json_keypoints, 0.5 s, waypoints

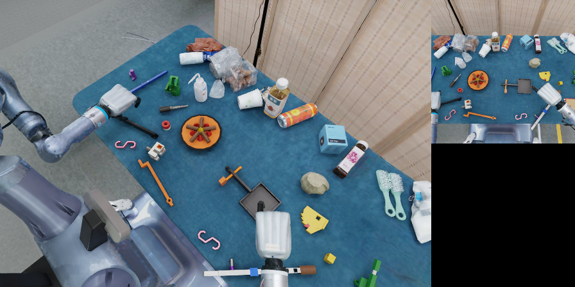R 364 -222 149, 24 31 -92, 56 73 40, 66, tips -11 86 130, -22 140 145, -24 79 88, -41 80 79, -57 83 66. L 312 372 98, 16 5 -99, 97 20 17, 47, tips 2 92 128, 19 130 151, 19 78 80, 37 82 73, 54 83 64. Camera 181 -221 850, 32 34 -89, 73 -68 0
{"right": {"points": [335.0, -260.2, 259.2, 340.0, -253.8, 131.9, 388.5, -191.2, 166.2], "thumb": [-11.0, 86.3, 130.5], "index": [-21.8, 140.5, 145.4], "middle": [-23.6, 78.7, 88.1], "ring": [-41.2, 80.4, 79.4], "little": [-56.7, 82.5, 65.6]}, "left": {"points": [292.7, 366.0, 216.7, 344.7, 379.0, 104.2, 280.0, 365.9, 92.8], "thumb": [1.9, 92.4, 128.1], "index": [19.4, 130.5, 150.6], "middle": [18.9, 77.8, 80.2], "ring": [36.8, 81.5, 73.4], "little": [54.2, 82.6, 64.4]}}

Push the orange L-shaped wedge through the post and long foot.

{"right": {"points": [350.2, -172.8, 236.7, 358.6, -179.1, 112.2, 384.7, -116.9, 130.4], "thumb": [-10.0, 90.0, 125.9], "index": [-21.9, 133.5, 145.1]}, "left": {"points": [315.6, 336.3, 177.4, 332.9, 369.0, 61.0, 288.7, 355.5, 59.8], "thumb": [0.4, 96.4, 121.4], "index": [19.3, 120.7, 148.5]}}
